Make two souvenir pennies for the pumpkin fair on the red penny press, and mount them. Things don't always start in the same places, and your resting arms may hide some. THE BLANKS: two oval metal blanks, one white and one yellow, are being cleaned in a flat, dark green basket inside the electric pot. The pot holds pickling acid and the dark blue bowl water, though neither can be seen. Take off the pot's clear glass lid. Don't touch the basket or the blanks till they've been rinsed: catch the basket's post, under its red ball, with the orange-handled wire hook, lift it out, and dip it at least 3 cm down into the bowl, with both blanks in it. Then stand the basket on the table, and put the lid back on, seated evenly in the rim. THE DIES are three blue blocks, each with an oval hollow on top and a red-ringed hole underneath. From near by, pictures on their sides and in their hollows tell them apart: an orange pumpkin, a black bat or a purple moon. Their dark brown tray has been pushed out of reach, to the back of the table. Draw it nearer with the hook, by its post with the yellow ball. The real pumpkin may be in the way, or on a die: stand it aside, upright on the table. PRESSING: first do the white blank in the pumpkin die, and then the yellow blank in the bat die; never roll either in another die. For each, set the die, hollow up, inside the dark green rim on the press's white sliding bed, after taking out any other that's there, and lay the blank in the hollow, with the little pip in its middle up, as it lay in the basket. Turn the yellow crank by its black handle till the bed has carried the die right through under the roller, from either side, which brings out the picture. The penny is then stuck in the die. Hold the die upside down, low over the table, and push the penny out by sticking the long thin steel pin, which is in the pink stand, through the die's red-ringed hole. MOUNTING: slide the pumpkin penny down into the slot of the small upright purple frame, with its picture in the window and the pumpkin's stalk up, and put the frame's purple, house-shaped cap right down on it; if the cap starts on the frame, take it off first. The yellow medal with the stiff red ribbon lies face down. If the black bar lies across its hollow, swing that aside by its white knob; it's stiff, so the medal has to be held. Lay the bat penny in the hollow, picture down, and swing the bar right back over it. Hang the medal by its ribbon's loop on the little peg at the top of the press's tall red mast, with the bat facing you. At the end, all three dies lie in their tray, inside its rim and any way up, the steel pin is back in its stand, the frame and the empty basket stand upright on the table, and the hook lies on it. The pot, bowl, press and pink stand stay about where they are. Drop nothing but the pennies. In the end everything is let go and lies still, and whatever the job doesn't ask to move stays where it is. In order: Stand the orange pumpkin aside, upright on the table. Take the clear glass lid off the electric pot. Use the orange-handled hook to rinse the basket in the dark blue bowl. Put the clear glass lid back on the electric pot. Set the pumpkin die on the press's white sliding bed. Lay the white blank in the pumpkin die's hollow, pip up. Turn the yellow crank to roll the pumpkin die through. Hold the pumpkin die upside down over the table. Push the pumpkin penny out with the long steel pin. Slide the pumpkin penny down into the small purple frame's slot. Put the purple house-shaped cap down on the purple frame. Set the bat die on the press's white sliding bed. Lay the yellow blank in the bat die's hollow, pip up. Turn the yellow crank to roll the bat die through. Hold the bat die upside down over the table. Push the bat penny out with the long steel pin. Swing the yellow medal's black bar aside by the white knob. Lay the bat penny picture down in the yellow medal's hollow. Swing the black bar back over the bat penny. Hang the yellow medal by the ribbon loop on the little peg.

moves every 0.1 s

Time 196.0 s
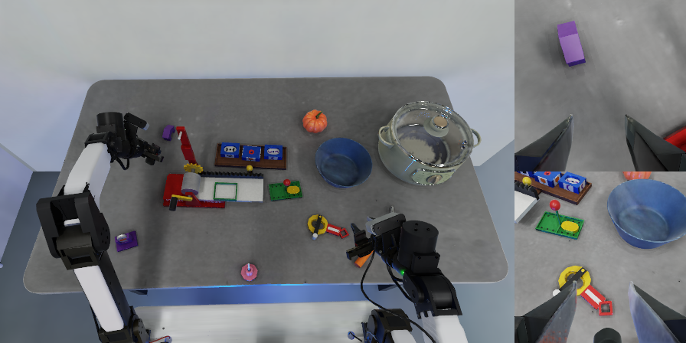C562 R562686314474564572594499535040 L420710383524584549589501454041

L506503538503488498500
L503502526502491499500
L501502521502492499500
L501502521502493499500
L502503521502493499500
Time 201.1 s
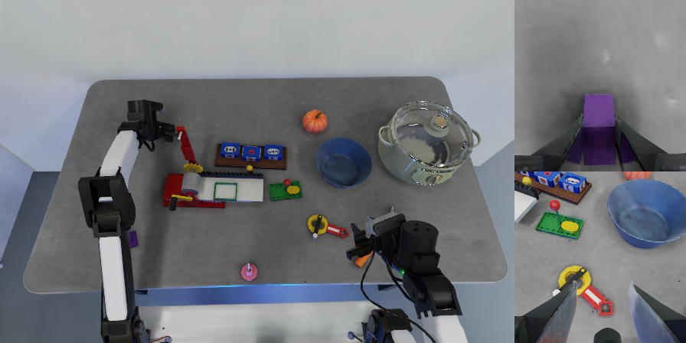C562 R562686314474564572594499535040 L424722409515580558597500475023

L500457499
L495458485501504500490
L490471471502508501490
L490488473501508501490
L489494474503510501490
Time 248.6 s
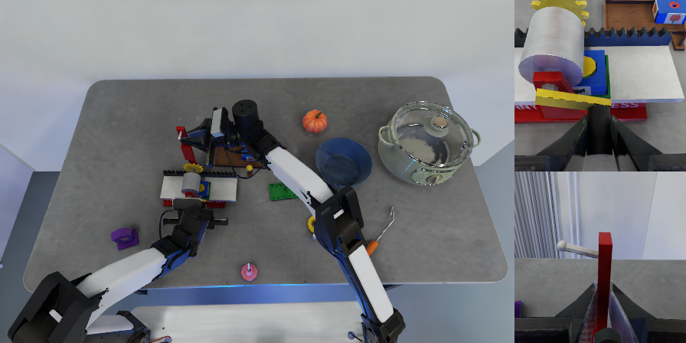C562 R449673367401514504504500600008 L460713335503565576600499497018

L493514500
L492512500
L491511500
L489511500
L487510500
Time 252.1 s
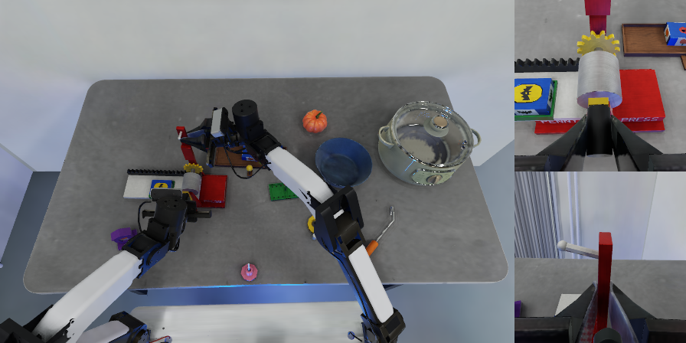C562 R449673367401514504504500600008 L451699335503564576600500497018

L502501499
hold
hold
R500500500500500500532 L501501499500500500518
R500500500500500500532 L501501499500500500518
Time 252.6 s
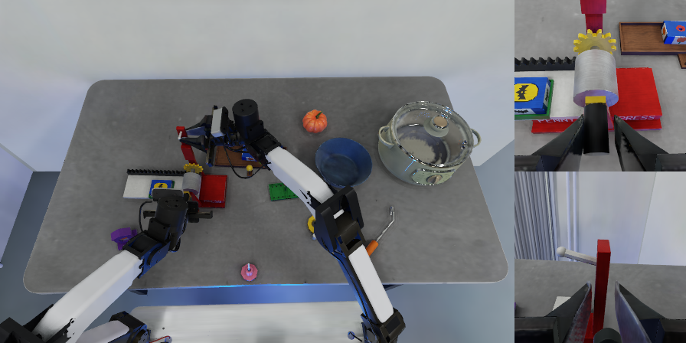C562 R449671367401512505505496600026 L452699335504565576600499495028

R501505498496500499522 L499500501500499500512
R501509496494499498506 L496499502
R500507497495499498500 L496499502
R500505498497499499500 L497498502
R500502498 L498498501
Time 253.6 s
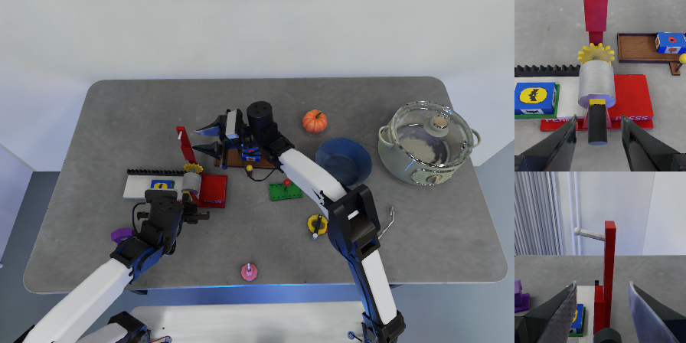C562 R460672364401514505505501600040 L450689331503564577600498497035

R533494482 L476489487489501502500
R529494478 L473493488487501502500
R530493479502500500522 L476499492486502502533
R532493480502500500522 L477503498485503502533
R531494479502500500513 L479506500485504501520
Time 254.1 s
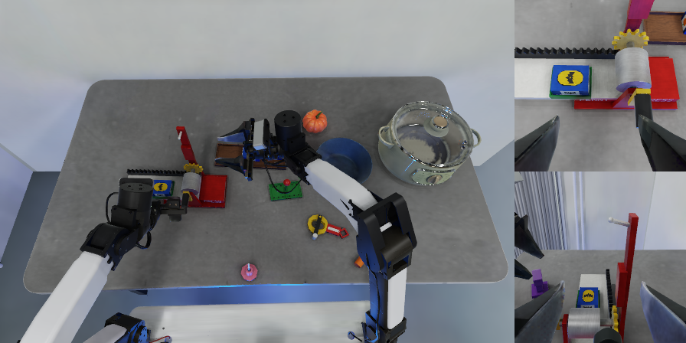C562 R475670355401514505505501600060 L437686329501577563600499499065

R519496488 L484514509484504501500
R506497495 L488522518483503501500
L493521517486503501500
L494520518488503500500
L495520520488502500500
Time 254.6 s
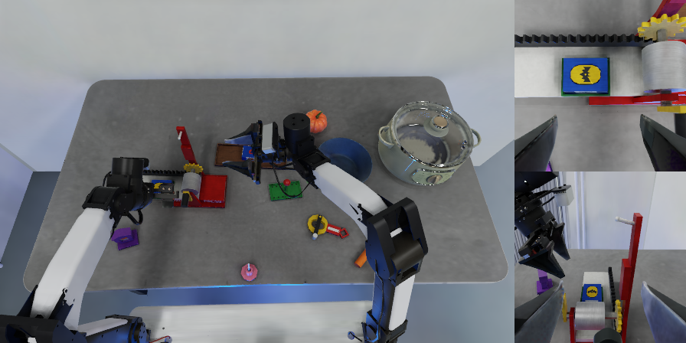C562 R479669353401514505505500600061 L431694338501589545600500498066

L495522519487502500500
L498514511491502500500
L499512508493502500500
L500511509493502500500
L500513509493502500500
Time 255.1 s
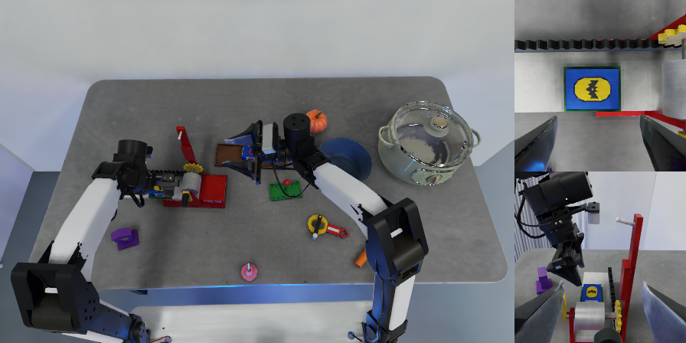C562 R479669353401514505505500600061 L429701345500594533600501498066

L500510506493501499500
L500508504494501499500
L500508503495501499500
L501508502495502499500
L501507503496502499500
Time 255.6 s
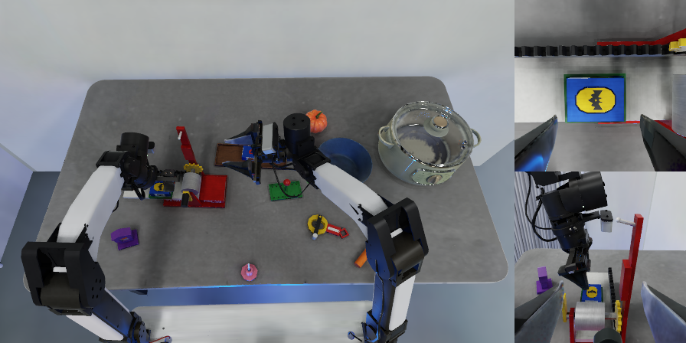C562 R479669353401514505505499600061 L428704348500596527600500498066

L501507503496501500500
L501506501496501500500
L502504499497501499500
L502503497
L502502498
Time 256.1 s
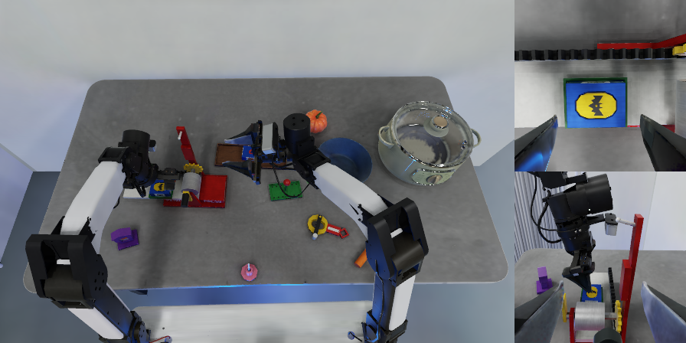C562 R479669353401514505505499600061 L428705349500597525600500497066

L501502498
L502502498
L501502498
L501501499
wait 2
L500508502
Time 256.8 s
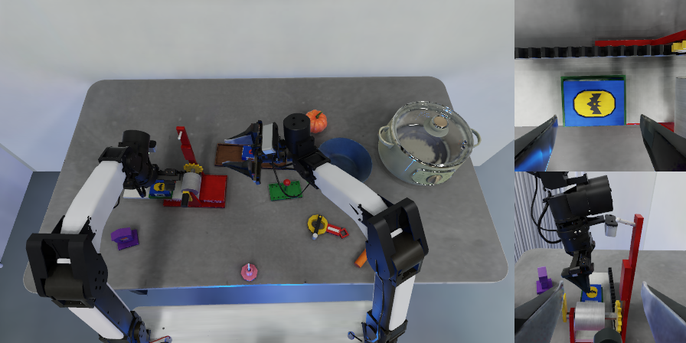C562 R479669353401514505505499600061 L428706349501597524600499497066

L499515503
L499517503
L498512504
L499508505
L499508504
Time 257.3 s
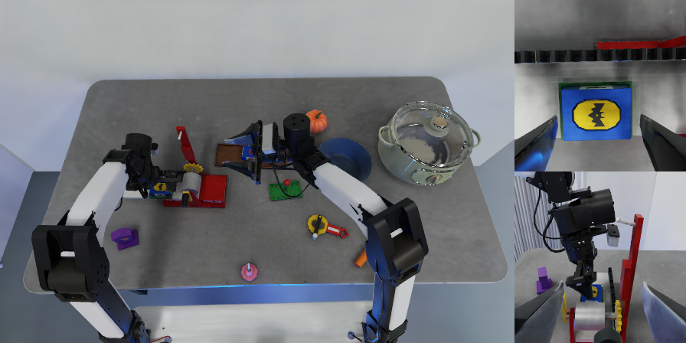C562 R479669353401514505505499600061 L428711350501597524600499497066

L499508503
L499506501
L499506501
L500508500
L500510500
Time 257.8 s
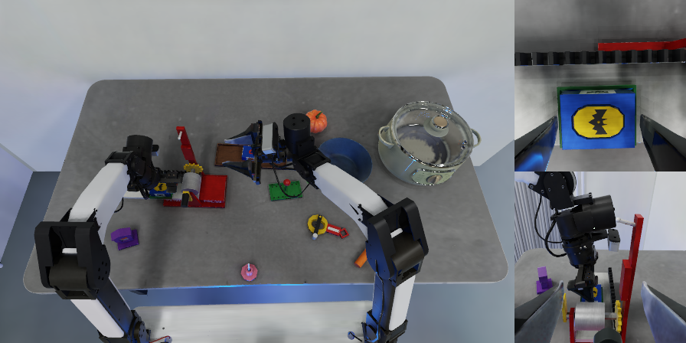C562 R479669353401514505505499600061 L427714351501597524600499497066

L500508500
L500505501500500500460
L500502501500500500460
L500502500500500500460
L500502500500500500460
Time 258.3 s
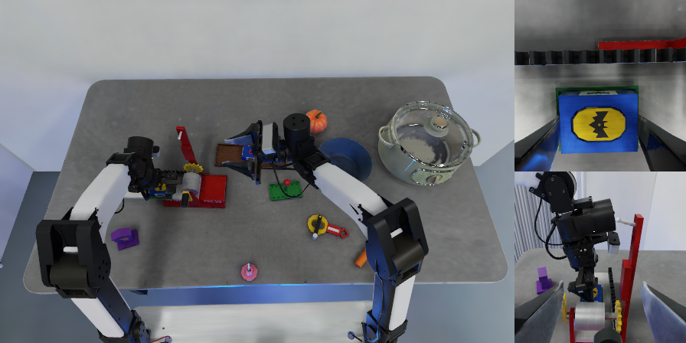C562 R479669353401514505505499600061 L427715351501597523600499497060

L500502500500500500460
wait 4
R506500500492500502500 L500496500
R511500500485500504500 L500491500
R514499501481500505500 L502477498502501500490
R514499502481501505500 L503463497504501499490
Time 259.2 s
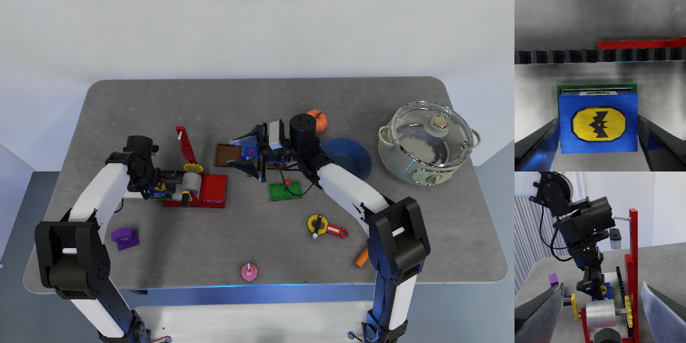C562 R482669353401511503505516599061 L427712350501597524600499496060

R509499501486500504500 L503465497504501499490
R509499500485500504500 L507466495510504497490
R512499501483500504500 L511465490515506495490
R510500501487501503500 L510469494513505496490
R510499501486501504500 L511468496515506496490
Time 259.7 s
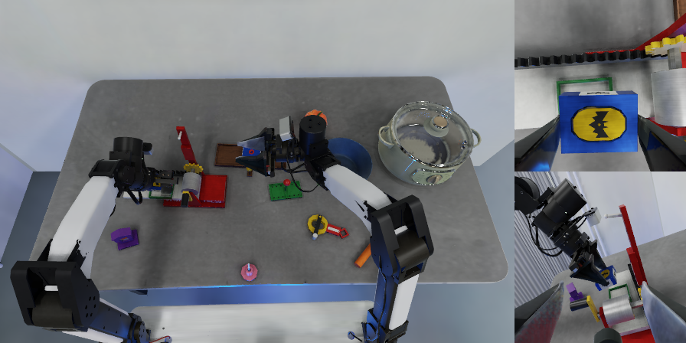C562 R487669353400506502504539592061 L430699347507592538599496490060

R511499500484500504500 L512466492517507495490
R509498501487500503500 L511469494514506496490
R510500502486501503500 L511467497515506496490
R511500501484501504500 L512466492517506495490
R509500501488500504500 L510469494514505495490
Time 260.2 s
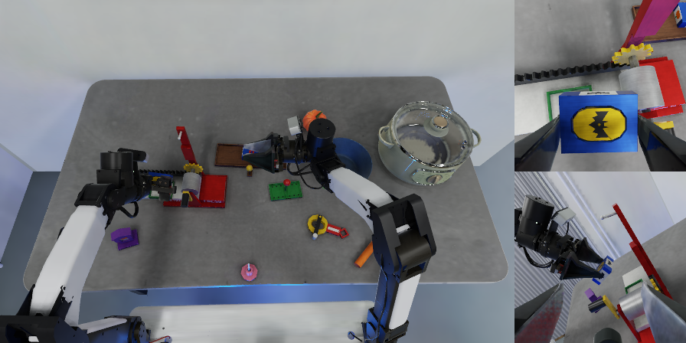C562 R491668354400502502503558581061 L435687342517581556598493481060

R508499500486500504500 L513467496516506495490
R508501498482500504500 L515465493518507495490
R509502498479501505500 L520459492522509493490
R509502497479501505500 L523460494524509493490
R507501495479501506500 L526467495523509493490
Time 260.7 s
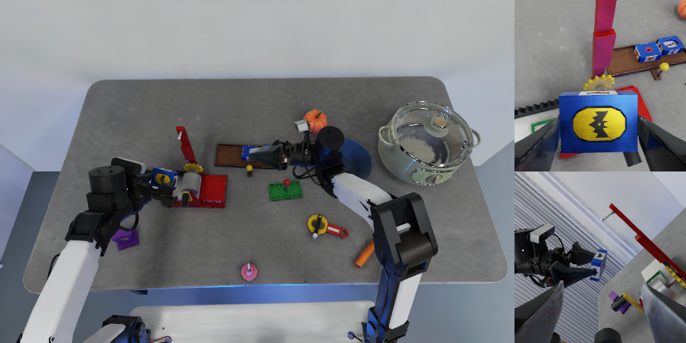C562 R495669352400496503499579562061 L442675338529563572594493468060

R505501494479501505500 L529468497523508493490
R503501493479501505500 L531471499523508492490
R501501493479502506500 L533473500524508492490
R499499491480502506500 L535478501524507492490
R498498490480502506500 L537479502525506491490
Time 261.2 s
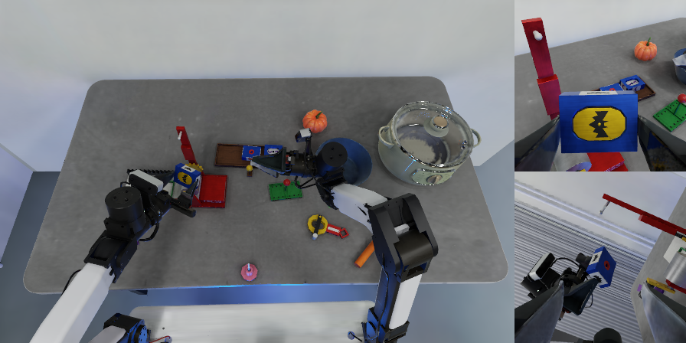C562 R496670347401491505493594533061 L458671337545536582588497453060

R498498490480502506500 L538481504524506491490
R498499490480502506500 L538481505524506491490
R499499494487501504500 L524481504518503493490
R499499495488501504500 L521481503518503493490
R499500495487502504500 L522482504518503493490
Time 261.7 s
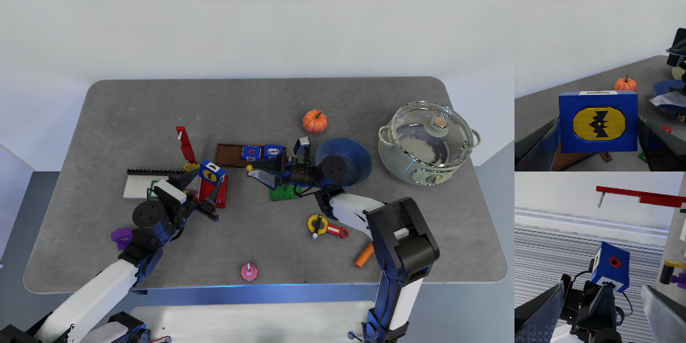C562 R495671342401487509488599508061 L473671338554511583583503445060

R498499494487502503500 L525486502517504494490
R499498497493502502500 L514482500513502495490
R500498500497501501500 L510482500511501495490
L510485501510501495490
R501500502 L512489501509502496490
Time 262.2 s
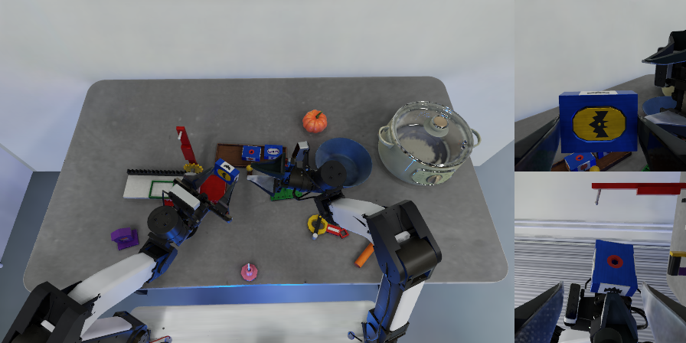C562 R494670340401486510486599499061 L481671339559498581581507441060

R501500502 L509487500509501496490
R501499502 L508486500508501496490
R501500502 L507487500508500496490
R500500502 L507488500507500496490
L507487500508501496490
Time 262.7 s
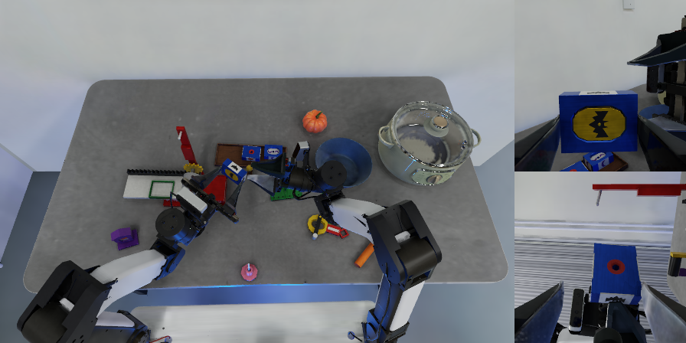C562 R495670341402486511486599500061 L485672339561491579579510440060

L504487500507500497490
L502486500505500497490
L501486500504500497490
L500487500503500498490
L500488500503500498490
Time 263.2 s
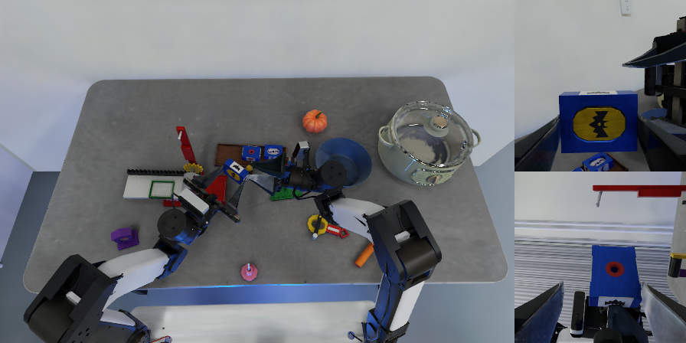C562 R494670341402486511486599500061 L486671339561488578579511440060

L500488500503500498490
L500491500
L500494500
L500496500
hold
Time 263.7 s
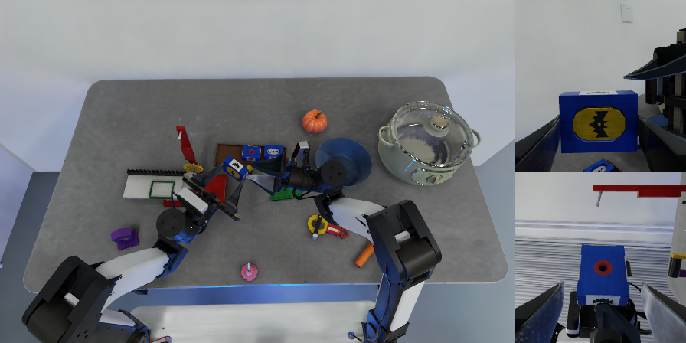C562 R494670341402486511486599500061 L486668340561486578579511440060

hold
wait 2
R492499501
R485498503
R483498503501501499500
R489499502
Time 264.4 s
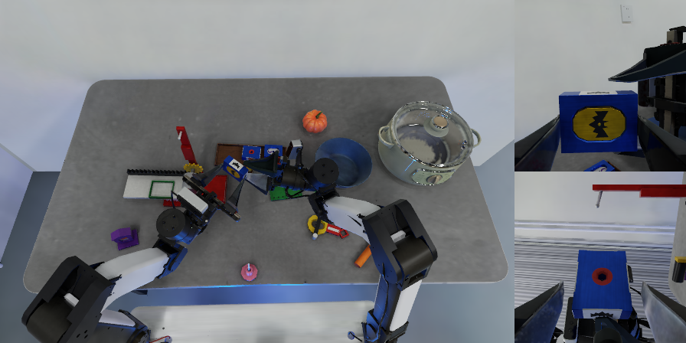C562 R490669341402487511486599500061 L486668340561486578579511440060

R491499502
R492498502
R492498501
R492500501
R492499501
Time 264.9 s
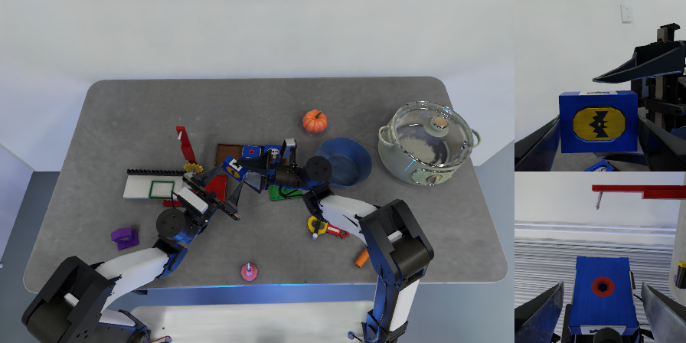C562 R486669342402487512487599500061 L486668340561486578579511440060

R492499501
R495499501
R498500501500500500460
R500501501500500500460
R500500500500500500460
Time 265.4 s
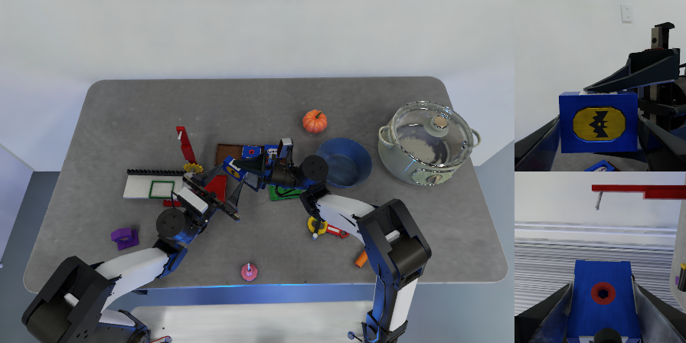C562 R484668342402487512487599500046 L486668340561486578579511440060

R500500500500500500460
R500500500500500500460
R500500500500500500460
hold
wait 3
L500500500500500500516
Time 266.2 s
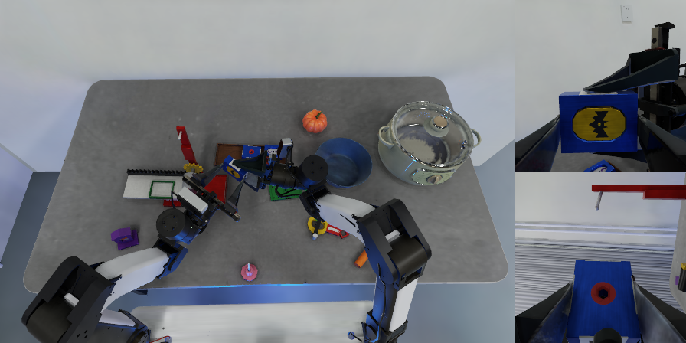C562 R484668342402487512487599500046 L486668340561486578579511440060

L499500500500500500516
R501501500501500499490 L490503488499500500514
R502498500503500499490 L482511477497500502500
R502498500504500499490 L480513473497500502500
R503500498510502496490 L491512477492502507500
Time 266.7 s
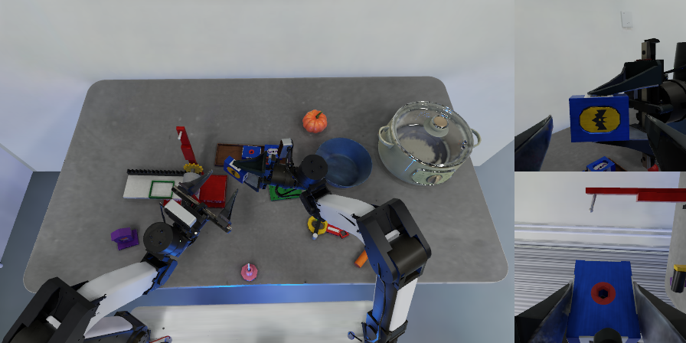C562 R484670343401489512489599502046 L480667331561484578580512441074

R503502497515504493490 L501512480488504513500
R504505496519504490490 L508514481484506518460
R504508497520505489490 L510518482482507520460
R505510496520504489490 L509520481482507520460
R505511496521504489490 L508521480483507520479
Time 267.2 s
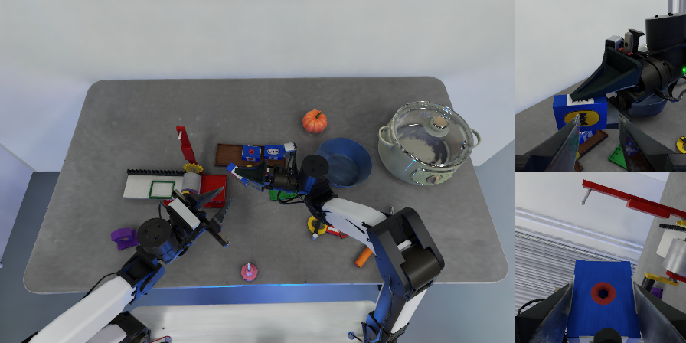C562 R486674341401500517505596528046 L483667323568513572571516431027

R505512494521503488490 L508521480484507520491
R505514494521502488490 L506521480484506520500
R505516492520500487490 L505523480485506520500
R506519491520499487490 L503523479486507520500
R507520490520498487490 L502524479487508520500
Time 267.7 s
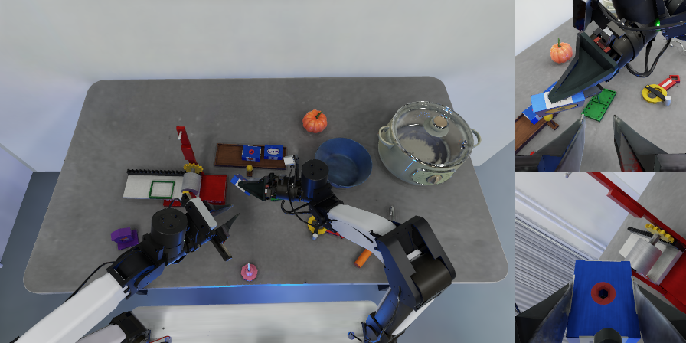C562 R489683338403514521523581554046 L488672315567545558558517420022

R507521490520498487490 L502524478487508520500
R507521490520498487490 L502524478487508520500
R507521490520497487490 L501524478488508520500
R507522489520496487490 L501524479488508520500
R508524489520495487490 L500523479488508520500
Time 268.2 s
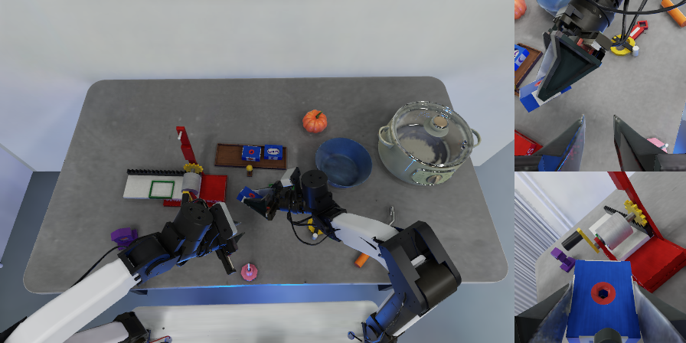C562 R493696334407527523535556575046 L491680306557572539542515410022

R508525488519494488490 L500523479489508519500
R508526487519493488490 L500524478489509519500
R508528486518493487490 L501524479489509520500
R509531486518492487490 L500524480489509520500
R509530486516492488490 L499523481490509518500
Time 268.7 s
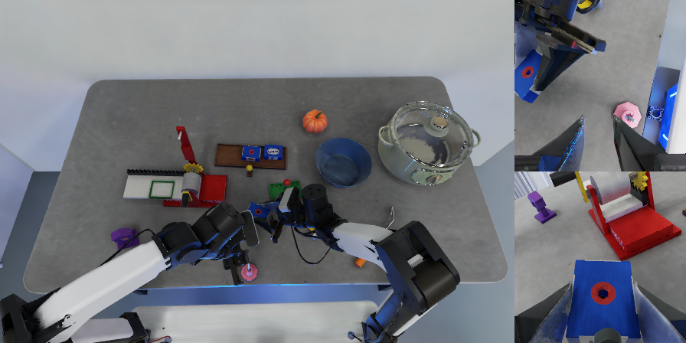C562 R498710328411540523535527590046 L493689298539590519526509404022

R508525488514492490490 L498520483492508516500
R505519491512493492490 L498516486493507513500
R502510495508495496490 L497511491495504509500
R502507495506496497490 L497509492496503508500
R502507495506496497490 L498509491496504507500
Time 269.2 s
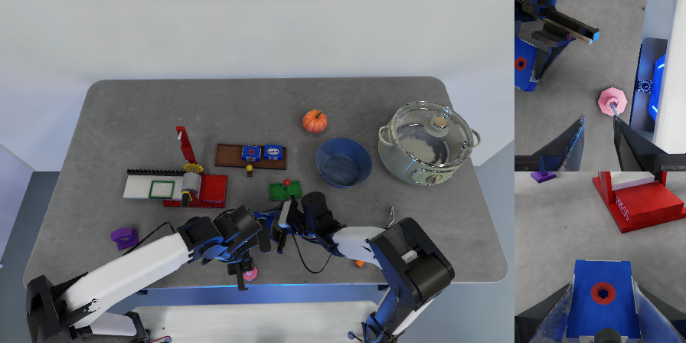C562 R501719324414547522530510595046 L494694294527596509517505402022

R502508494505497497490 L497510491496504507500
R501506495505497498490 L497508492496503507500
R500504496504497499490 L497507493496503506500
R500504496504497499490 L497507493497503506500
R500504496504497499490 L497507493497503506500
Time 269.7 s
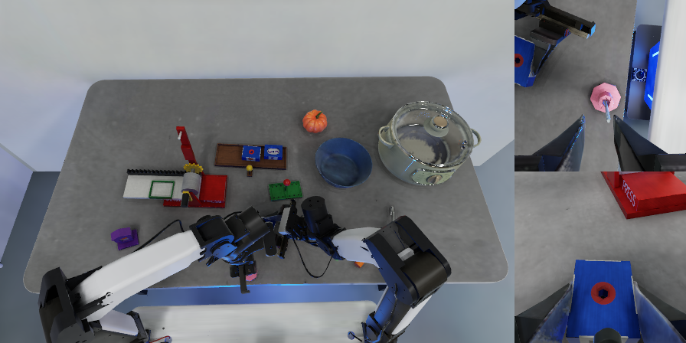C562 R502723323416550522527503596046 L495697292521598505513502401022

R500504496504497498490 L497506493497503506500
R500502497503498499490 L496506495497502505500
R499500498 L495504495498501504500
R499498498 L496503496498501503500
R498497498 L496503496498501503500
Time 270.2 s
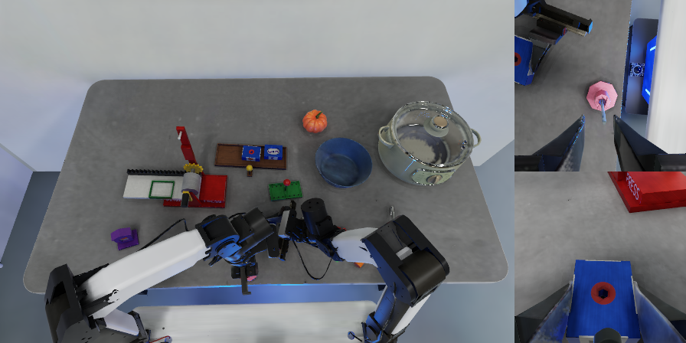C562 R503725322417551523526500597046 L495697292519598503512501401022

R498497498 L496503497
R498497498 L496503497
R499497499 L497502497
R499497499 L498501498
R499498499
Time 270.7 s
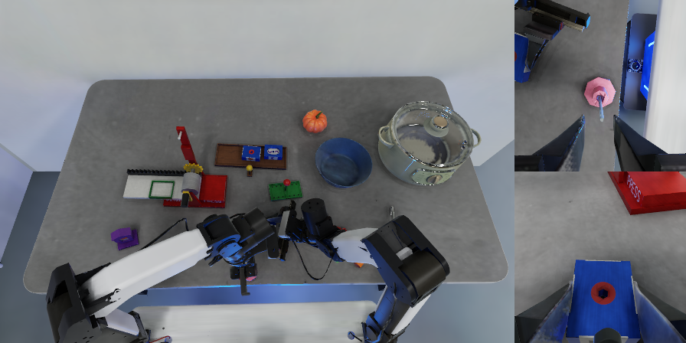C562 R502724322417551522526499597046 L494698291516599502511500401022

hold
hold
hold
hold
L501509499
L501515499500500501500
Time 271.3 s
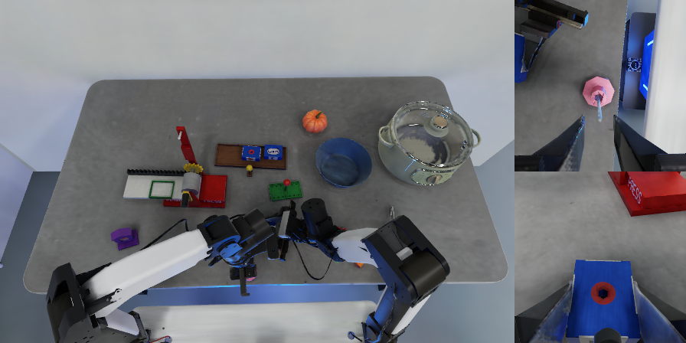C562 R502724322416550522525499597046 L494700291516599501511499401022

L502517499500500502500
L502513501
L501511502
L501510502
L500509502
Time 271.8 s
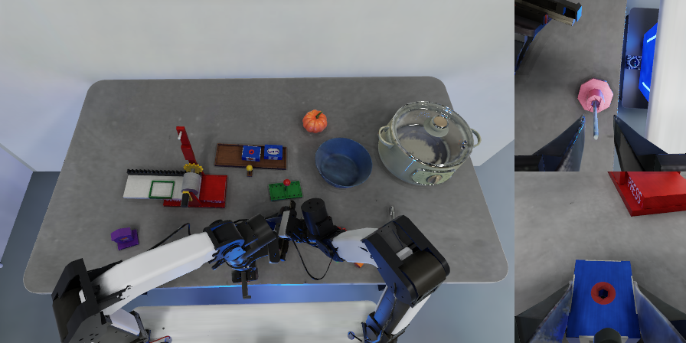C562 R502724322416550522525499597046 L495705290514599500510498401022

L500509502
L500508503
L501508503
L500505503502499500477
L500503503502499500477
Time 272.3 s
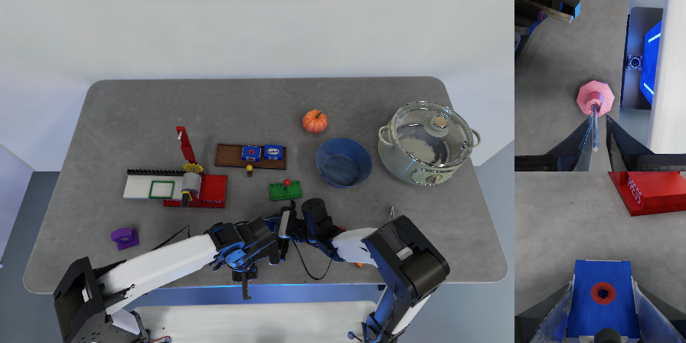C562 R502724322416550522525499597046 L495708290514599501510499401007

L500501503501499500490
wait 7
L500496500
L500493500
L500487500
L499484500
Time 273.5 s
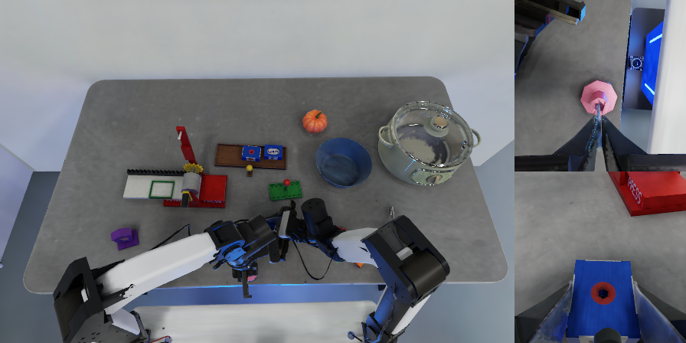C562 R502724322416550522525499597046 L495706291514599501511499401003

L498482499
L498481499
L498479499
L498478498
L502474506500503500497
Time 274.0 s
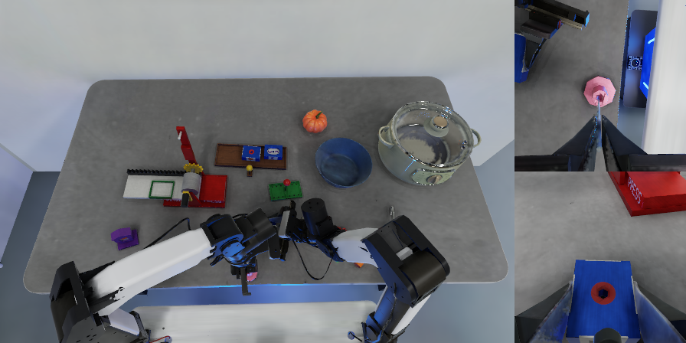C562 R502724322416550522525499597046 L495697291515599501511500401003

L506471514500506500497
L511478523500509500497
L513488527499512500497
L513493528499512500497
L514495528499513500497
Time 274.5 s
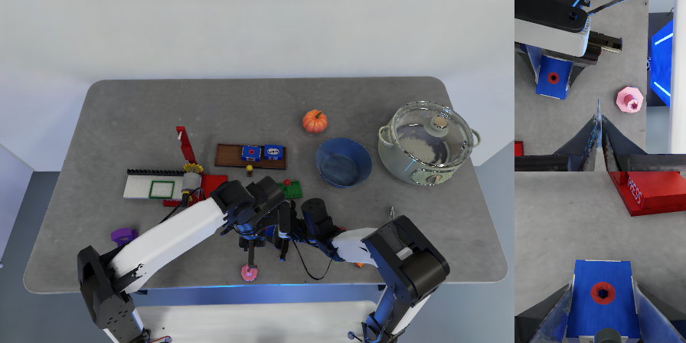C562 R502724322416550522525499597046 L501690305516599500499500400003

L515497529499513500497
L514499528499512500497
L508499516499509500497
L506504510499509499497
L506509509499509499497
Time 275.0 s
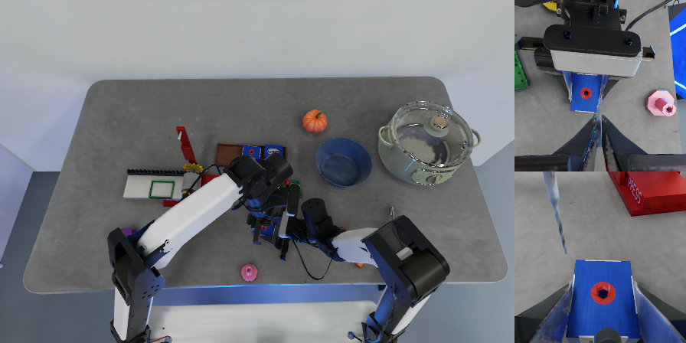C562 R502724322416550522525499597046 L505691316516599498485500401003

L507511511499508499497
L507509509499508499497
L506505507499507499497
L503505503499504499497
L499506499
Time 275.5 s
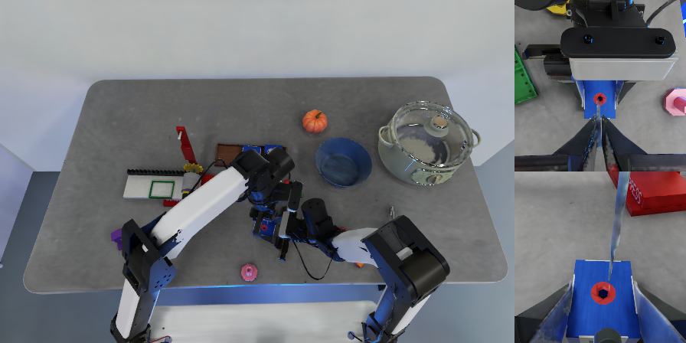C562 R502724322416550522525499597046 L507695320515599496478500403003

L499506498
L499504499
L499503499
L498503499
L500501498
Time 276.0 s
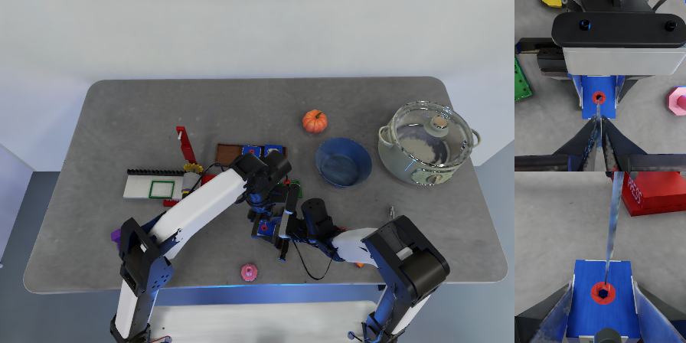C562 R502724322416550522525499597046 L506699321515599496478500403003

L501499498
L501498497
L501498497
L501497497
L501497497
